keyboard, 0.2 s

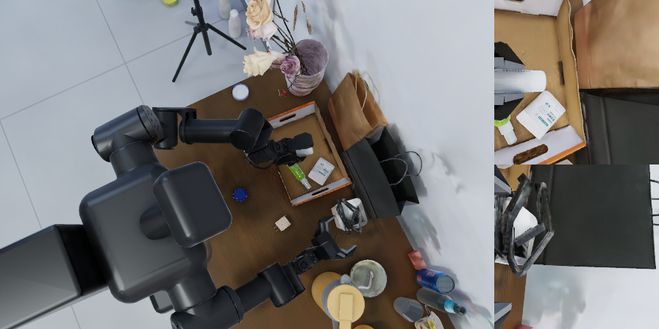R 305 1325 -3, 80 26 54, 56 0 -83, 107. L 159 1350 259, 60 79 14, 23 0 -97, 28. Camera 1488, -2 99 16, 100 2 0

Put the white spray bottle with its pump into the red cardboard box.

R> x1 L> d17 f21 w6 x28
